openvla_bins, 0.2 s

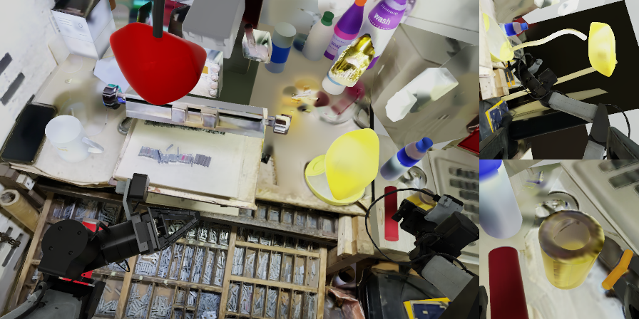R 495 142 866, 34 -37 86, 86 49 -13, 94. L -83 103 544, 93 -27 25, 17 -28 -95, 68. Camera 732, 13 -48 -87

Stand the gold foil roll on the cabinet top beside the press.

129 128 128 128 128 128 248 128 128 128 128 128 128 178
